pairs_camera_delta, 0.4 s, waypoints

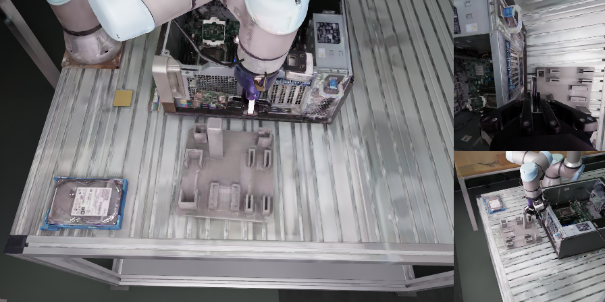R 41 -103 675, -5 27 96, -8 96 -28, 16. Camera 700, 0 -46 -89

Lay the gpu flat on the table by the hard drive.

position x=-131 y=-31 z=-60 rotation rx=+3.3 ry=-1.2 rz=+0.4 grip=-16
